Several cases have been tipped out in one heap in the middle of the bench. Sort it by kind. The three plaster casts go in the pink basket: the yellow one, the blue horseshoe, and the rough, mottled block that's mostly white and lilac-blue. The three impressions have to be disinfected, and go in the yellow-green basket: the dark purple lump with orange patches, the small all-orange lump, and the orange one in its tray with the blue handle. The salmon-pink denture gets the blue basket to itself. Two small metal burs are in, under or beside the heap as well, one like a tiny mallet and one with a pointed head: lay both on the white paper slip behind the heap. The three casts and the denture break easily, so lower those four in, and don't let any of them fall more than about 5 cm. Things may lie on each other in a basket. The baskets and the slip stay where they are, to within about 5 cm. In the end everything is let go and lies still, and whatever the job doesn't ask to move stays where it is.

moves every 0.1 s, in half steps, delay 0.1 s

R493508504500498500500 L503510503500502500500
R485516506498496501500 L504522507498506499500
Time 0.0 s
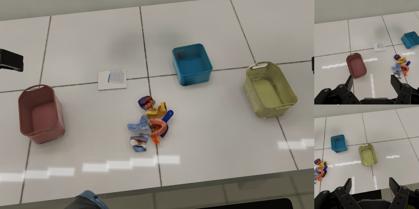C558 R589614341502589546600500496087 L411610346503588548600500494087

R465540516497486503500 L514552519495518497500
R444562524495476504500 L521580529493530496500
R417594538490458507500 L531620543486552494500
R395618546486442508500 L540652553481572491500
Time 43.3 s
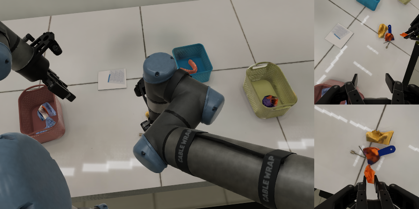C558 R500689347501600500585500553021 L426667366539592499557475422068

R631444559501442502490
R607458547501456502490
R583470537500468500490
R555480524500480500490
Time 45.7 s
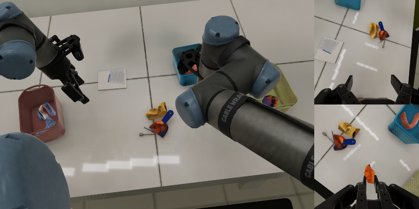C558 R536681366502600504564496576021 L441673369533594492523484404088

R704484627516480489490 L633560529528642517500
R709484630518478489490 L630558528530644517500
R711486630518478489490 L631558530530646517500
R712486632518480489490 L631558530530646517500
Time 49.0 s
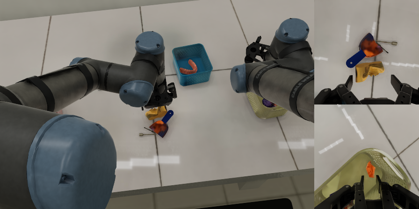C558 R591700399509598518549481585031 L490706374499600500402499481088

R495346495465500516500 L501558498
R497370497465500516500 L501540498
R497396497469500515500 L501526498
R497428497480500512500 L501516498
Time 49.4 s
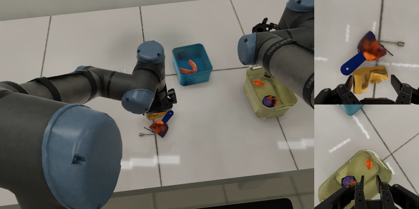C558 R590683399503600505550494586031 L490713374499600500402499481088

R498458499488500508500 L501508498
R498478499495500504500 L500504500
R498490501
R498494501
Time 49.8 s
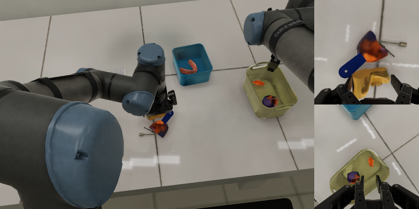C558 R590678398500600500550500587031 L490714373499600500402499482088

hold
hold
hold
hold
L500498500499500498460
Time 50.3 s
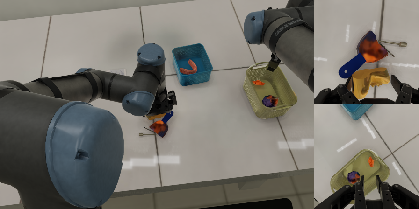C558 R590678398500600500550500587031 L490714373499600499402499482088

L501498502501500498460
L501498502502500499460
hold
L500500500500500500460
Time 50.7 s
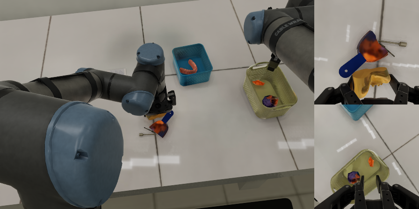C558 R590678398500600500550500587031 L490714374500600500402500482081

L499500498500500500460
L499500498500500500460
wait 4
R492500494 L500492500
R484498488499500502500 L500484500
R458490468500500508500 L500464500
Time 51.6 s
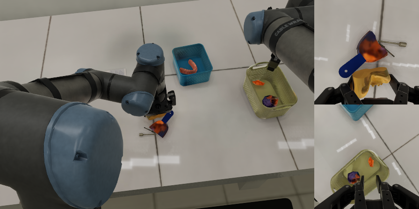C558 R590678398500600500550500587031 L490713373500600500402500482081

R436484451499500513500 L500446500
R402476426500500523500 L490414501500496500490
R374470407500500531500 L480388502500492500490
R353464392501500539500 L439378498500474500490
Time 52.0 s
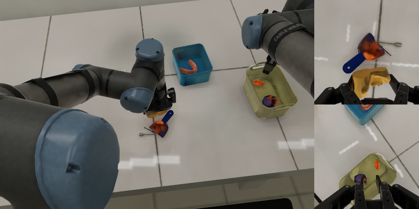C558 R581676392494600500550503587031 L489706373500600500402500481081

R340460381502500543500 L401376497500458500490
R334458376502500545500 L367388494500444500490
R331458373500500546500 L344402492500436500490
R347462383501500541500 L345420489498440501490
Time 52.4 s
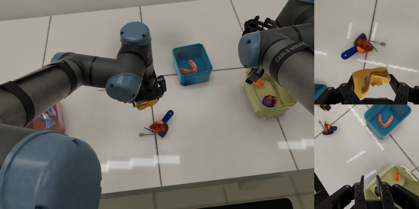C558 R562671378476597501549511587031 L477691373500600500407500464081

R361466396502500535500 L354432489500446500490
R392474418501500525500 L383450491500460500490
R418480438500500516500 L409462492500472500490
R449486460501498510500 L441476496500482500490
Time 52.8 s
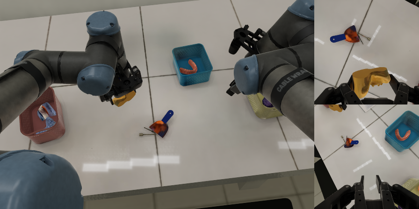C558 R546668366463593501547518587031 L461684372500600500416500445081

R471492477 L466486497498490501490
R484494488 L481494497
R492498494 L491498498
R495498497 L496498499
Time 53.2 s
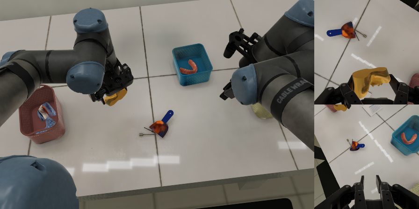C558 R543667363461592501546518587031 L457682372500600500418500442080

hold
hold
hold
hold
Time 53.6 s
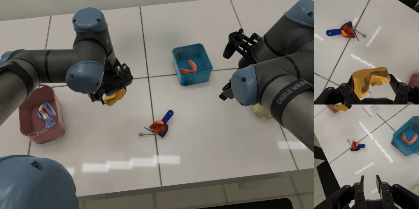C558 R542667363461592501546518587031 L457682372500600499419500442080

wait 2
R492506500499496498540 L487500499500498500490
R482512501501492498540 L475500499500494500490
R457526502505472495540 L434498496500480500490
R434540502509454489540 L400496493499468498490
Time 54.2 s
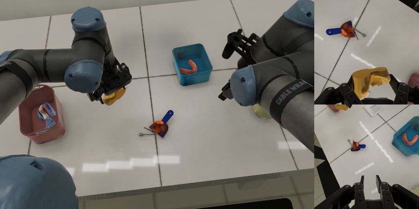C558 R541667363461592500544518588045 L455682372500600500420500440080

R411554502514428484535 L354494489499442498490
R395562503519406480519 L320490486499420496490
R388568502522388475508 L292490484499400496490
R386570501524378475508 L277488482497384497490
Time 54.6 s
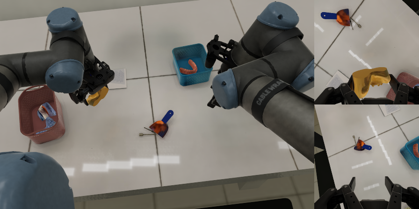C558 R530674363468595496515510598078 L436680371501600500437500422080

R384572501525372472500 L268488482497378497490
R384572501525368472500 L264488481497374497490
R382572502525368470500 L268498482497384497490
R380574501525368470500 L275508482499392496490
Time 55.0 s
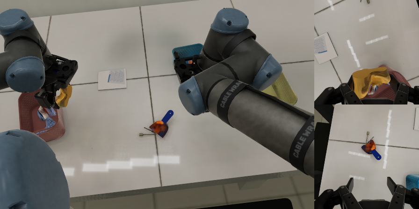C558 R516682363483598493463500593080 L408679369502600499483500401080

R382572502522382473500 L315546485499418496490
R386568501520394476500 L355582487499438496490
R405556502516420483500 L404614492499462498490
R424546503511442489500 L444638493499478498490
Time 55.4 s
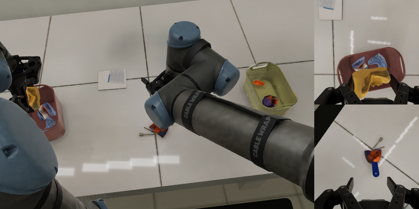C558 R503690363496600497424499565080 L387685368504600500517499401080

R449530502506464492500 L472626495500488500490
R468518503505478495500 L489610497
R482510503501488498500 L497584497
R490506503501494498500 L499566498
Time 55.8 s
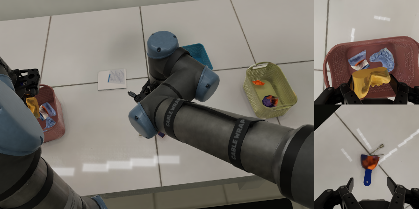C558 R497694363500600499416500554080 L383697368504600500521499402080

R496504501 L501544498
L501528498
L501516498
L501510498
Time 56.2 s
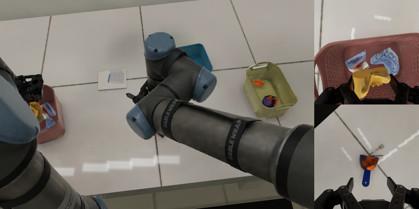C558 R496694363500600500415500552080 L383703368503600500522500402080

L501506498
L500506500
L500504500
hold
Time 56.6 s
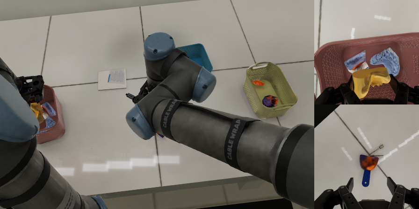C558 R496694363501600500415501552080 L383704367504600500522499402080

hold
hold
hold
R495504491500504500500 L500498500500500500514
R488508480500508500500 L500498500500500500507
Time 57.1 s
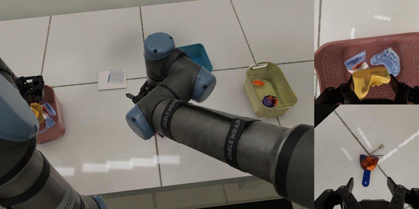C558 R496694363501600500415501552080 L383704368504600500522499402080

R483528468500516500500 L500490500500500500507
R476548459501522502500 L500482500500500500507
R480570466501520502500 L500460500500500500507
R487590475500514500500 L496436501
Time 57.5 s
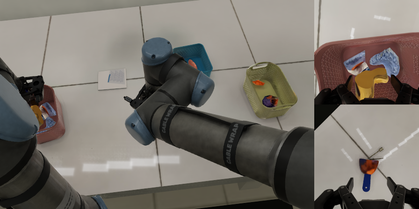C558 R494697361500600500418500557080 L384704367504600500522499402087

R491590484500508500500 L496404501
R497582490 L496376501
R498568494 L496366501499500504500
R501556498 L498364501500502506500
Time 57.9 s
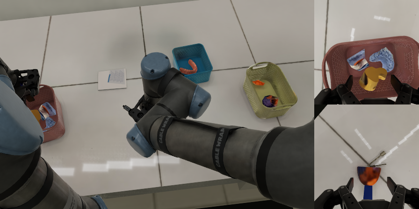C558 R493708358500600500421500561080 L383692367504600500522499402087

R501540498 L498388501500502508500
R501526498 L501410502500502506500
R499516498 L501440502
R499508498 L501462502
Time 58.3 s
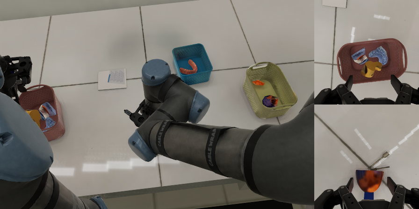C558 R493712358500600500421500561080 L383680367501600499521499402087

R499506498 L501478502
L502488501
L502492499
L500498500
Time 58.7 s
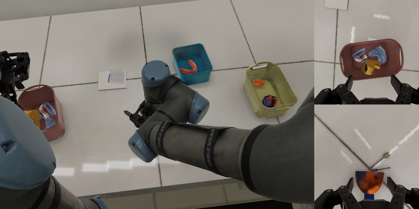C558 R493713358500600500421500561080 L383677367500600499521499402087

hold
hold
hold
hold
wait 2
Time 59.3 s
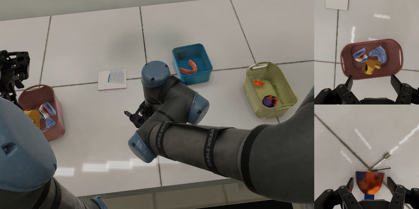C558 R493713358500600500421500561080 L383677368500600500521500402087

hold
hold
hold
hold
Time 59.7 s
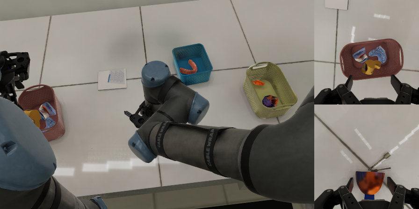C558 R493713358500600500421500561080 L383677367500600500521499402087

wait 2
R501498502500500500460 L510496499
R501498502500500500460 L521494500501500498500
R501498502500500500460 L551486498500498492500
L578480497500500484500
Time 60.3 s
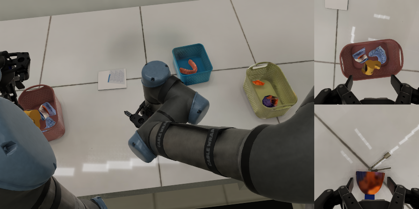C558 R493713358500600500421500561066 L384677367501600500521499402087

R500492500500500500460 L619470496500500471500
R500484500500500500460 L650462495499500459500
R500466500500500500460 L673456495500500450500
R500450500500500500460 L687452493499500444500
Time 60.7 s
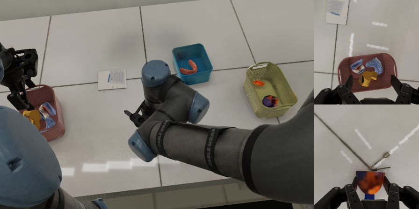C558 R493712358500600500421500561062 L399674367514599499521496402087

R504424501500508500490 L675454494499500451500
R509402502500516500490 L660456494498500457500
R527382507500540500490 L626464496500500469500
R543368513500562500490 L595472496500500479500
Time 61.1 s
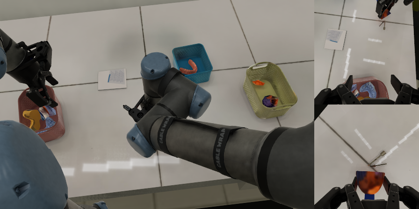C558 R494702358500600500423500564062 L419669366534594499520491402087

R554374516500570500490 L562480497501500487500
R561382518500572500490 L537488498500500494500
R552408515500556500490 L520494498
R543430513500542500490 L510496499
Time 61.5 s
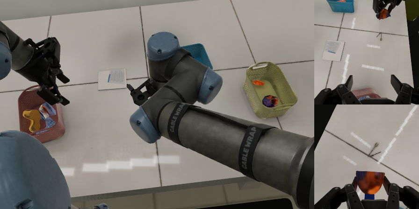C558 R500687360500600500444500583062 L426667366539592499520491402087

R529456508500526500490 L506498498
R518474505500514500490 L504498499
R509486502500508500490
R504494501
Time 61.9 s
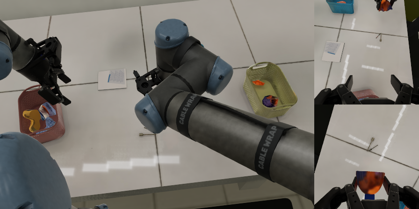C558 R503682361500600500453500588062 L427667366539592499519490402087

hold
hold
hold
hold
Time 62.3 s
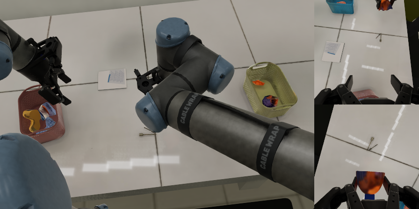C558 R504682361500600500454500589062 L427667366539592499519491402087

hold
R512500505 L510508497500500500460
R526500509500504500490 L519514495501500502460
R562498522499512502490 L550532484501504510460
R595498534499520502490 L576550476502508516490
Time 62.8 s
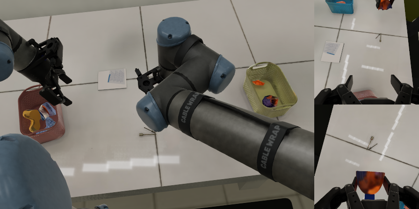C558 R506681362500600500455500589062 L429668365538592499519490402077

R639496550497534503490 L613574464504514530460
R674496563495546505490 L641592454505518540461
R699494573495560505490 L661604446507522548476
R715494577493568506490 L675612442507524554477
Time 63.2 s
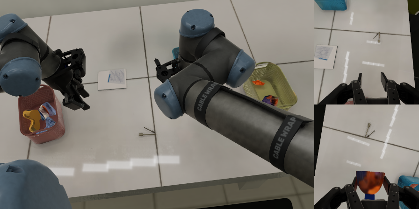C558 R522681369498600499469500595062 L443677361526597498514494401041

R722494579494576508490 L667606445508522550483
R725492582494580508490 L656600448506520544495
R727494582494580508490 L622578460507514531500
R727494582494580508490 L593560468504510522500
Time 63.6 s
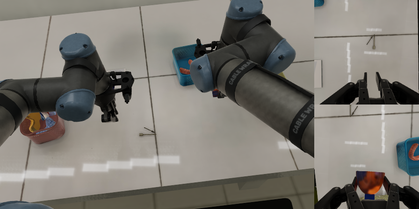C558 R549680379495600498500502600062 L462690354506600499506498400024

R724504580494572508490 L559538479504506513500
R720512579493566506490 L536524488502504508500
R682548565495552505490 L519512495
R648582552495538504490 L510506497
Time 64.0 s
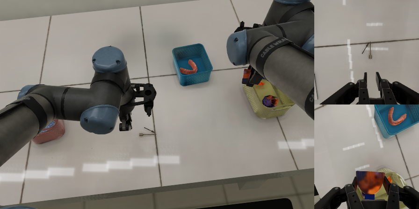C558 R575680389491600498530505595062 L469694352501600500503500400024

R597616533497524503490 L504504499
R558640521499514502490
R530630510500508500490
R515616502
